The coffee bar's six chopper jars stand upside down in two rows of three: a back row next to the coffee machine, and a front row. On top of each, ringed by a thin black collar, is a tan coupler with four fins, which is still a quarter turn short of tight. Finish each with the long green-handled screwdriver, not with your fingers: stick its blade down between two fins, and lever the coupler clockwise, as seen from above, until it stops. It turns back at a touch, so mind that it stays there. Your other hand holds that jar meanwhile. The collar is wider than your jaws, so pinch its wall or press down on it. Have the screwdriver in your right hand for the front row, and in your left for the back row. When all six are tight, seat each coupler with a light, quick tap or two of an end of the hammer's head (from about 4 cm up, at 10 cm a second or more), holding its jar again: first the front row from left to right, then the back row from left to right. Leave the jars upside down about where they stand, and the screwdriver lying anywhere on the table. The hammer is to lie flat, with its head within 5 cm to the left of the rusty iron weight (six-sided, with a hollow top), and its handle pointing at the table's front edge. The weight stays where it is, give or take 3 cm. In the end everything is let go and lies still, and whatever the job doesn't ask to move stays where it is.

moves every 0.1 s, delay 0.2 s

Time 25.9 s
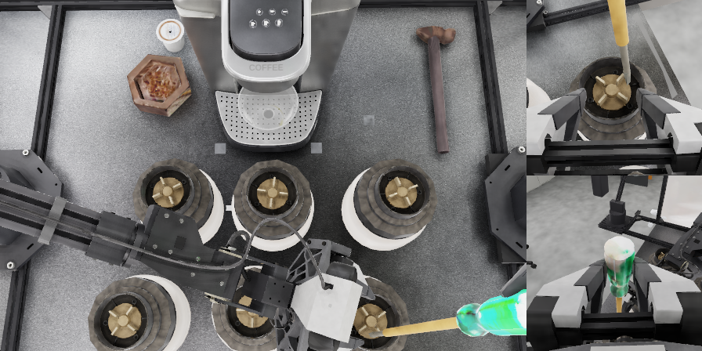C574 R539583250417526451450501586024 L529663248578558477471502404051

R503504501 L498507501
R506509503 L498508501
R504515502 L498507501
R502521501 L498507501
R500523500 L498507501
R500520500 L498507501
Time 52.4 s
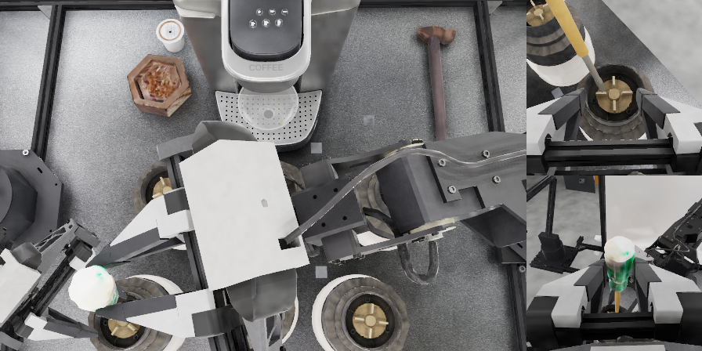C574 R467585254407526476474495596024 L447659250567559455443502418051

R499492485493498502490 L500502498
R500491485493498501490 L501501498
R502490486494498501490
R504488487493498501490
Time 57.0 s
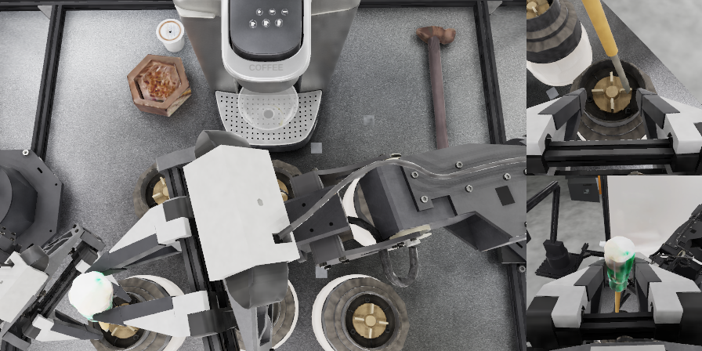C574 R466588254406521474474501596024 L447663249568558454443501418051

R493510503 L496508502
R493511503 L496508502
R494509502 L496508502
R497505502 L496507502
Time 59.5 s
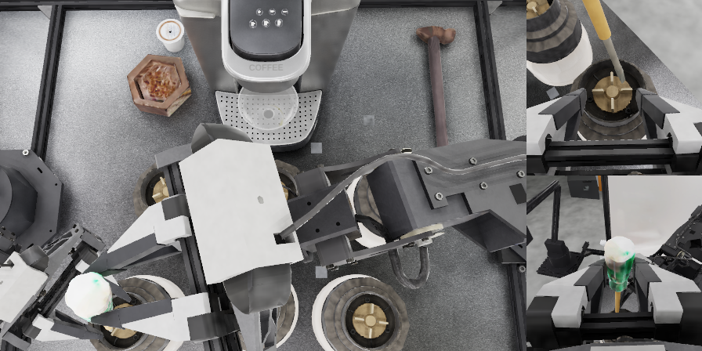C574 R467585253406523474474501596024 L447664249568558454443501418051

R503499497 L496508502
L496508502
L496508502
L496508502
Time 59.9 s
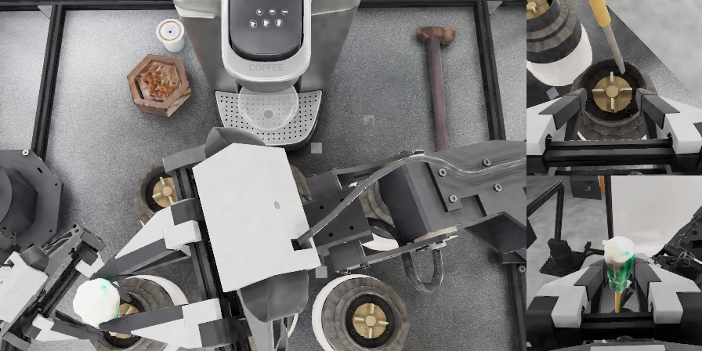C574 R469585252406523473473501596024 L447664249568558454443501418051

L496508502
L496508502
L496508502
L497507502
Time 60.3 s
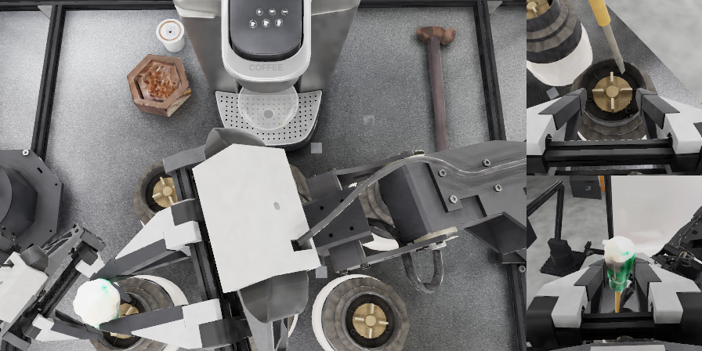C574 R469585252406523473473501596024 L447664249568558454443502418051

L497508502
R501503502 L496508502
R502510502 L496508502
R502513501 L496508502
R500516501 L496508502
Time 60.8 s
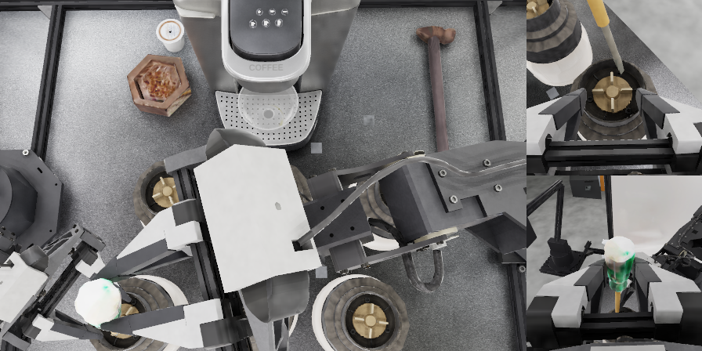C574 R469585252407523473473501596024 L447664249568558454443502418051

R500514501 L497507502
R500513501 L496508502
R500506501 L496508502
R499503501 L496508502
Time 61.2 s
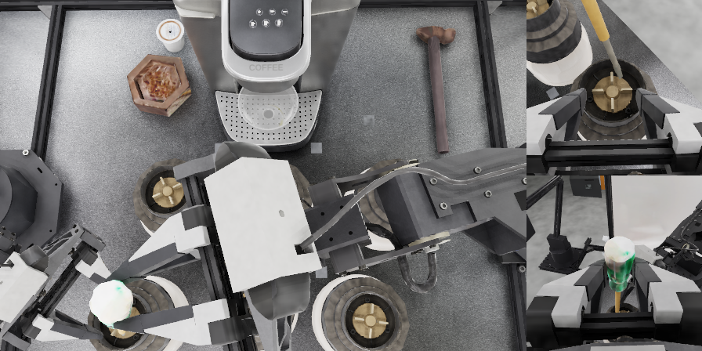C574 R469591252407524473473501596024 L447664249568558454443502418051

R496501501 L496508502
R493502500 L497507502
R493502501 L496508502
R492502501 L496508502
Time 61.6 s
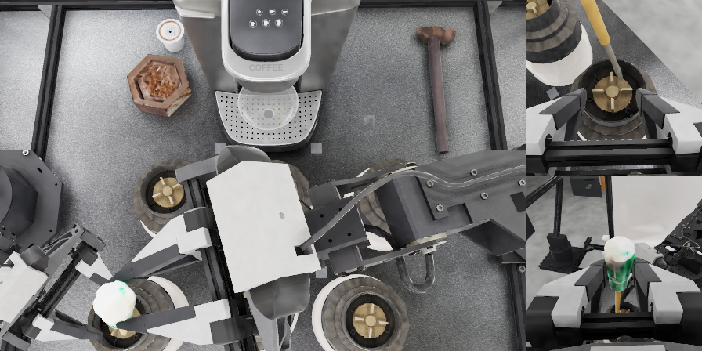C574 R469591252407523473473501596024 L447664249568558454443502418050

R490504502 L496508502
R489504503501501500490 L496508502
R489504504 L496508502
R489505505 L496508502
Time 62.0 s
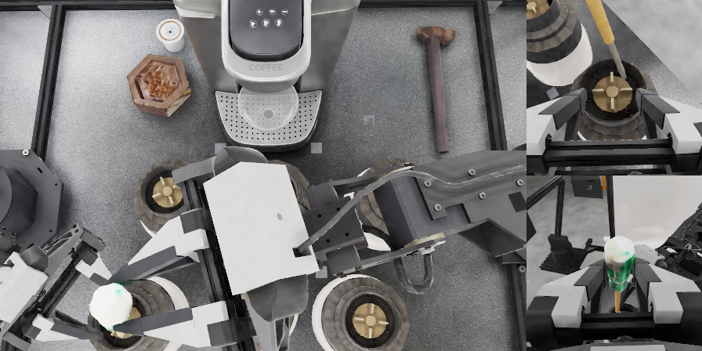C574 R469591252407523473472501596024 L447664249568558454443502418050

R489505506 L497507502
R490505505 L496508502
R492505504 L496508502
R493505504 L496508502
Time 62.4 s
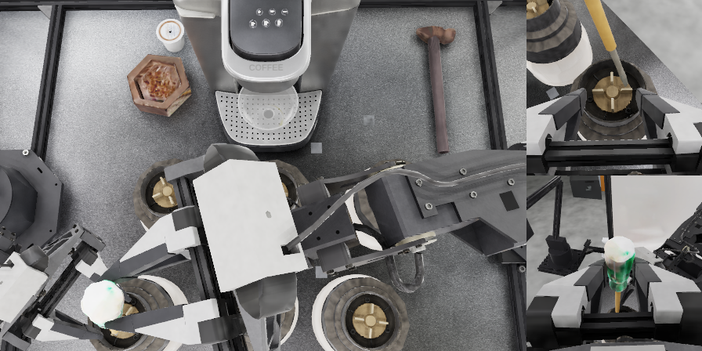C574 R467590252406523473473501596024 L447664249568558454443502418050

R493505503 L496508502
R493505503 L496508502
R493505503 L496508502
R495504503 L496508502
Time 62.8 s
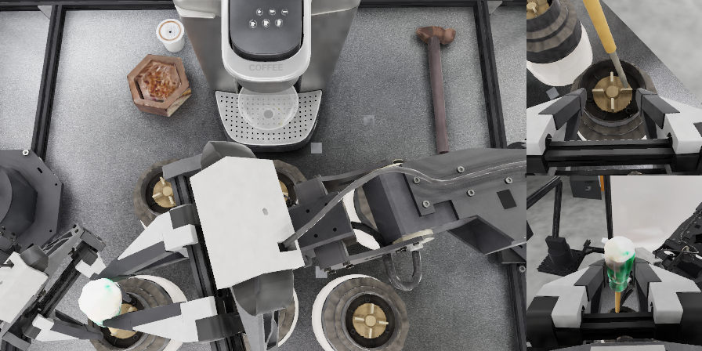C574 R467590253406523473473501596024 L447664249568558454443502418050

R496504502 L496508502
R498505501 L496508502
R499503500 L496508503
L496508502
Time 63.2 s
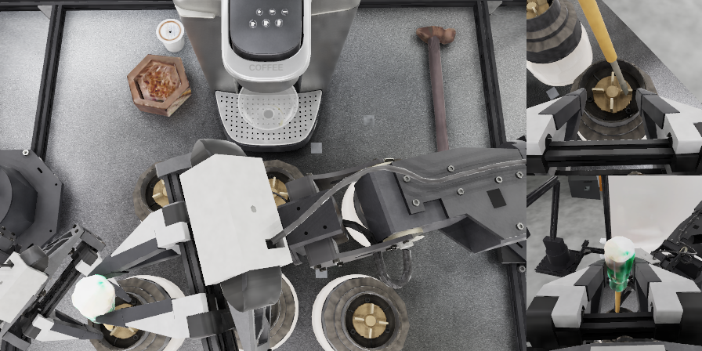C574 R465592253406523474473501596024 L447664249568558454443502418050

L497507502
R502494500 L497507502
R504488500 L496508502
R505483501 L496508503
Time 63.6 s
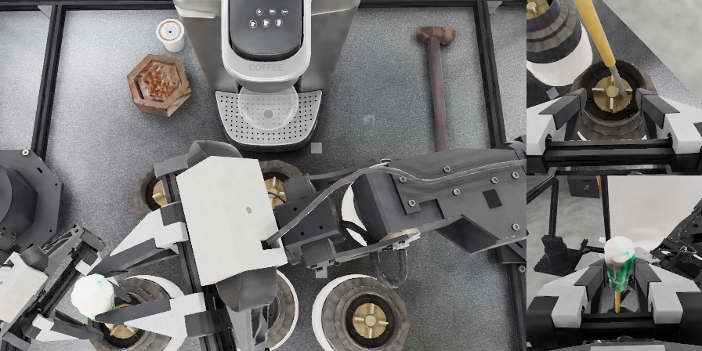C574 R465592253406524474473500596024 L447664249568558454443502418050

R505480501 L496508502
R506482498 L497507502
R507486496 L497507502
R508489493 L496508502
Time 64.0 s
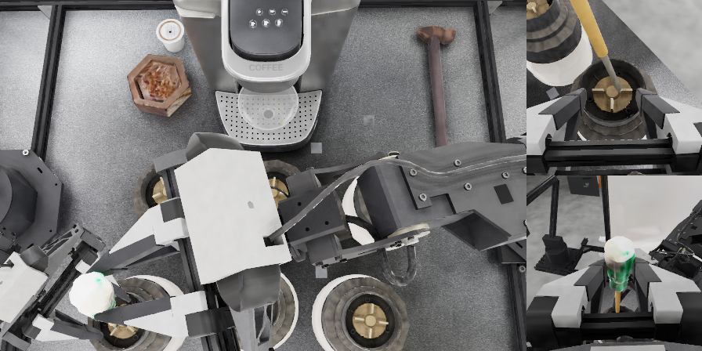C574 R466588254407524474473500596024 L447664249568558454443502418050

R509488492 L497507502
R509487491 L496508502
R508487494499498502490 L496508502
R508486496499498502490 L496508502
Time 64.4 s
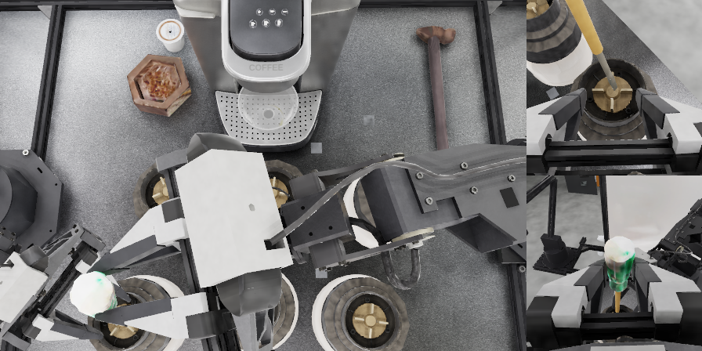C574 R467589253407525475474500597024 L447664249568558454443502418050

R507486497499499503490 L497507502
R507485498499499503490 L496507502
R507485498499499503490 L496508502
R505488498 L496508502
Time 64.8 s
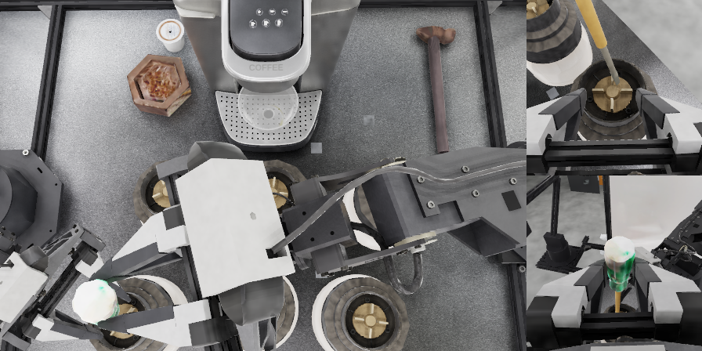C574 R467588252407525474473500596024 L447664249568558454443502418050

R503492498 L497507502
R502496498 L496508502
L496508502
L497507502
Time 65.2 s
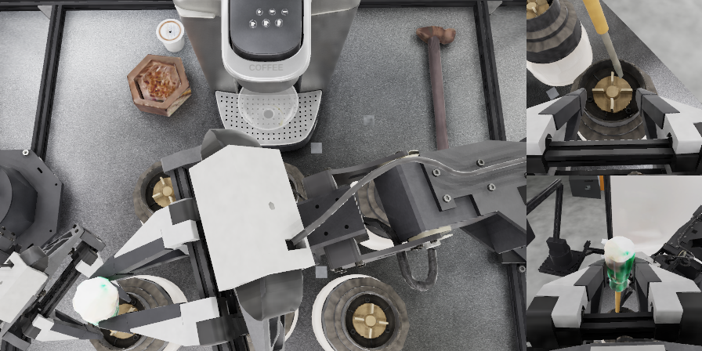C574 R468585252407523473473500596024 L447664249568558454443502418050

L497507502
L496508502
L496508502
R501507500 L496508502
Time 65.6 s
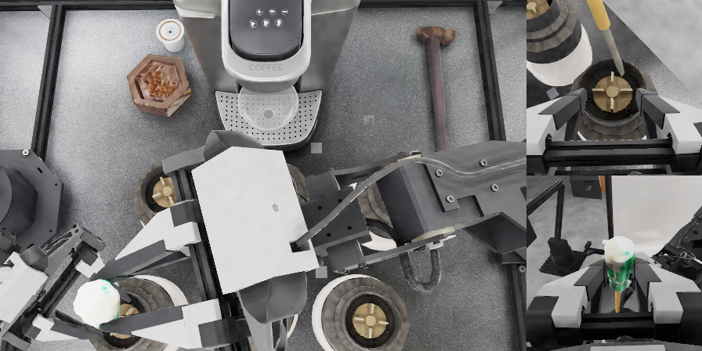C574 R469585252407523473472500596024 L447664249568558454443502418050

R503512501 L496508502
R503519500 L497507502
R501524500 L497507502
R500523499 L497507502
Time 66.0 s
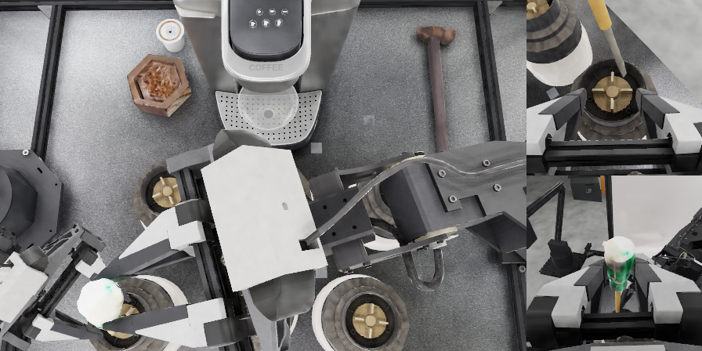C574 R469586252406522473472500596024 L447664249568558454443502418050

R500520499 L496508503
R500515500 L497507502
R500510500 L497507502
R497509500 L496508502
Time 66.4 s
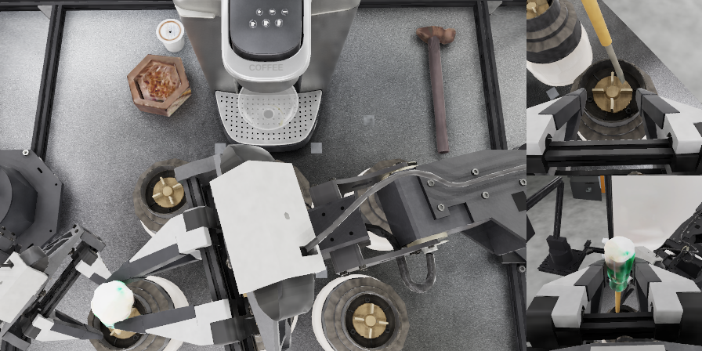C574 R469591252406522473472500596024 L447664249568558454443502418050

R494509500 L497507502
R493510500 L496508502
R492509500 L496508502
R490510501500501498490 L497507502
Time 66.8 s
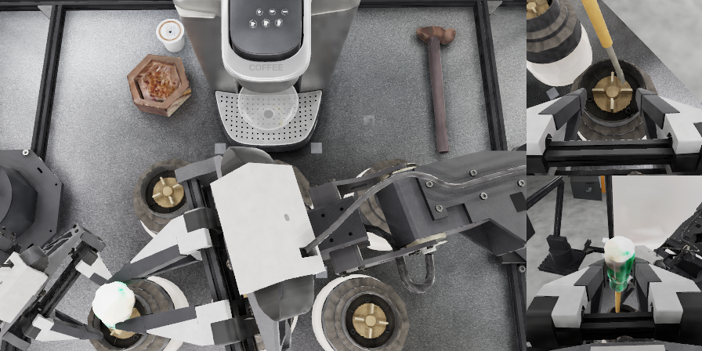C574 R469590252406522473472500596024 L447664249568558454443502418050

R490511503 L496508503
R490511504500502498490 L496508502
R490512504500502497490 L497507502
R489512505500502497490 L497507502
